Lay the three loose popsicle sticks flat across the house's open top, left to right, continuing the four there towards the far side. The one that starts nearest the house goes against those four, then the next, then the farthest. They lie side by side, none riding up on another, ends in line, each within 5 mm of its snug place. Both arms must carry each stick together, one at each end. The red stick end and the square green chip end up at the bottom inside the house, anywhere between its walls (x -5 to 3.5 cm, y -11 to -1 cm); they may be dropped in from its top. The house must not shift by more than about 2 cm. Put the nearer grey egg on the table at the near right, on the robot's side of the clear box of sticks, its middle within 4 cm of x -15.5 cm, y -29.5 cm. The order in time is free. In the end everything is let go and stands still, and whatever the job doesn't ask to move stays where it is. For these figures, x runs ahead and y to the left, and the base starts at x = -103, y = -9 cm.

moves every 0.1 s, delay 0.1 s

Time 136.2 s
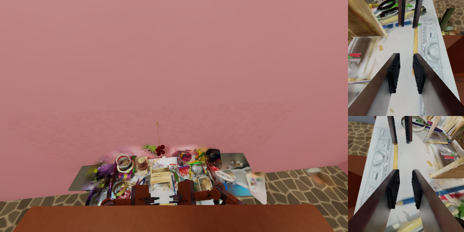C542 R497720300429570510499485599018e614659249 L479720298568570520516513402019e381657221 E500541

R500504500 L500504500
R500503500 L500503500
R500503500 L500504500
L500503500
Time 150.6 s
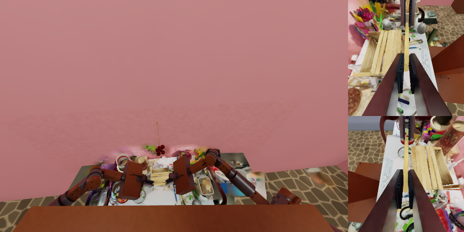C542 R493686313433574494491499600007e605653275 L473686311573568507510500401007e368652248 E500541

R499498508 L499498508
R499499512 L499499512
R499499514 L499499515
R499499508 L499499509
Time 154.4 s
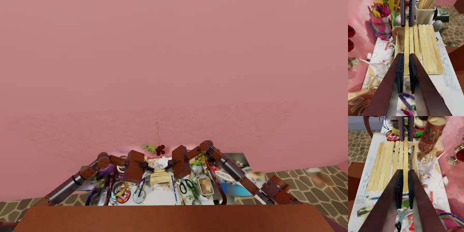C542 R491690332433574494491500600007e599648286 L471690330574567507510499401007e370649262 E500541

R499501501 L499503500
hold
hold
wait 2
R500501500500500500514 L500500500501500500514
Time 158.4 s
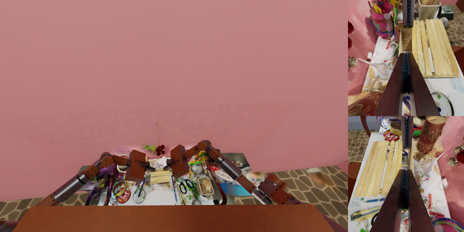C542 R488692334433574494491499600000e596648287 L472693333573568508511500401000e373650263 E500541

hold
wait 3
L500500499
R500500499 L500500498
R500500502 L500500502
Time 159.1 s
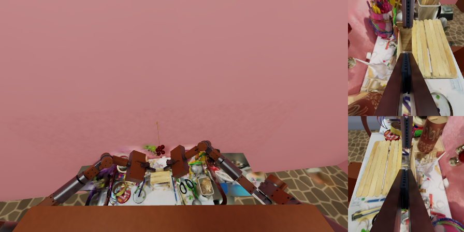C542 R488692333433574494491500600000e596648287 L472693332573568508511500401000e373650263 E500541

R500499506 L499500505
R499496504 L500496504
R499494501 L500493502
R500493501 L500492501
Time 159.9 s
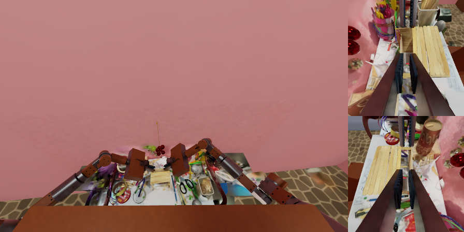C542 R489688334433574495491499600015e597647288 L471689332573568508511500401015e371649264 E500541

R507493496500500500538 L494494494500500500539
R508492495500500500526 L493492493500500500527
R507493495500500500514 L494493494500500500515
R507493495 L493493494
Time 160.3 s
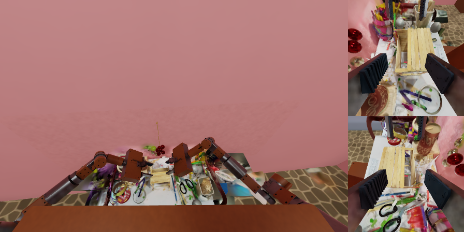C542 R492684332433574495491499600058e601647287 L469686330573568508511500401059e368648262 E500541

R508492494 L493492493
R507494496 L494494494
R507493496 L494494494
R509491494 L493492493
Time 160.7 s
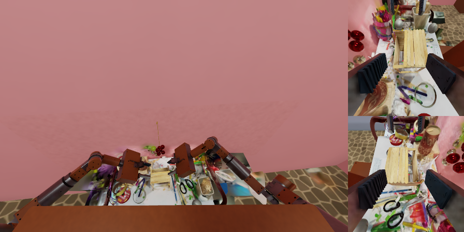C542 R495681330433574495491499600059e604647287 L466683327573568508511500401060e365647260 E500541

R507493495 L494493494
R503498498 L497497497
hold
hold
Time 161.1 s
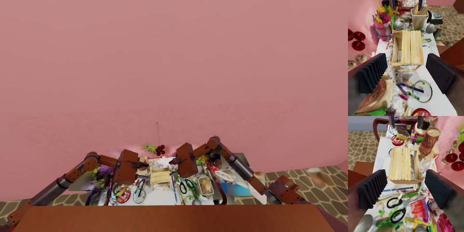C542 R498679328433574495491499600059e606647286 L464680325573568508511500401060e363646259 E500541

hold
hold
hold
hold
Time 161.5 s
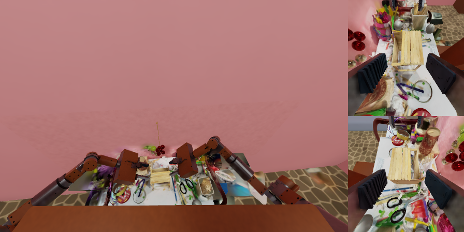C542 R498679328433574495491499600059e606647286 L464680325573568508511500401060e363646259 E500541

hold
hold
hold
hold
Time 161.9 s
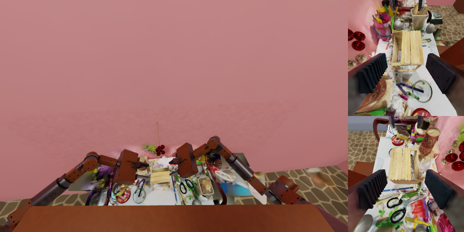C542 R498679328433574495491499600059e606647286 L464680325573568508511500401060e363646259 E500541

hold
hold
hold
hold
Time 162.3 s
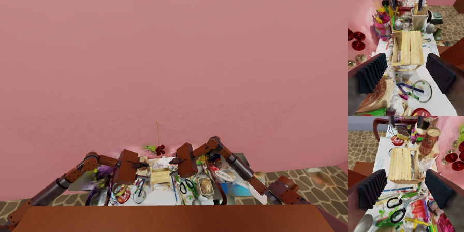C542 R498679328433574495491499600059e606647286 L464680325573568508511500401060e363646259 E500541

done
